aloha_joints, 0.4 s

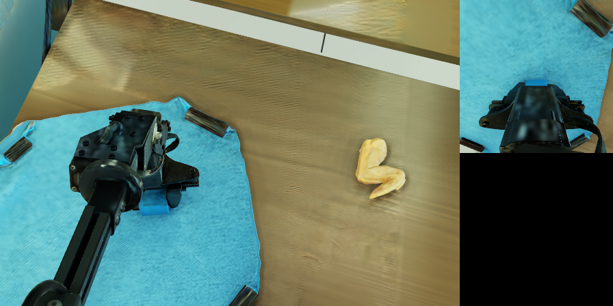R joints 12 11 17 2 61 -14, 311 68 22, 1 1 -100, 42 -91 -1, 30. Camera 99 -98 710, 38 14 -91, 34 -94 0
[0.217, 0.194, 0.290, 0.037, 1.069, -0.239, 0.58]

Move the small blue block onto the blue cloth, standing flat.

[0.223, 0.192, 0.296, 0.031, 1.055, -0.219, 0.99]
